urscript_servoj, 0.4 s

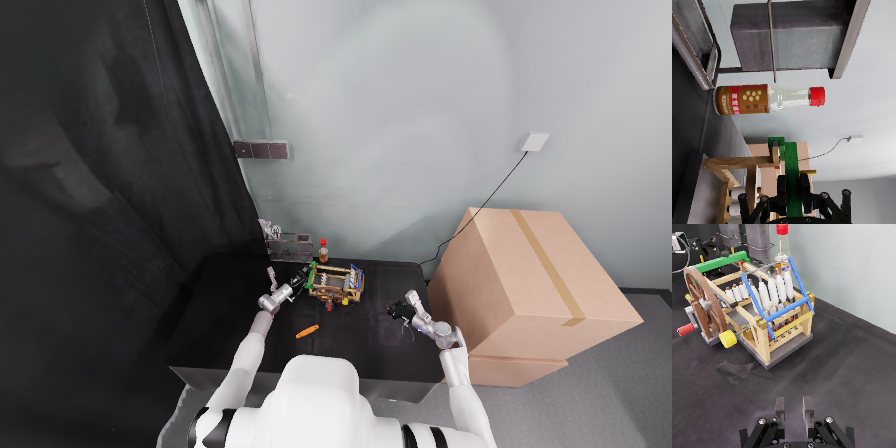R joints 5 49 -8 -91 31 18 42, 504 -259 127, 63 65 -42, 72 -70 0, 17. L joints -35 11 14 -40 -92 35 -22, 667 121 109, 79 -61 0, 0 0 100, 14. Camera -54 -29 1213, 69 3 -73, 7 -100 3
servoj([0.0942, 0.8535, -0.1332, -1.5951, 0.5478, 0.3087, 0.7302]) # right
rq_move(194) # right
servoj([-0.6183, 0.1855, 0.2420, -0.7032, -1.6114, 0.6051, -0.3798]) # left
rq_move(205) # left

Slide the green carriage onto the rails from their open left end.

servoj([-0.6150, 0.1831, 0.2445, -0.7109, -1.6108, 0.6039, -0.3744]) # left
rq_move(255) # left
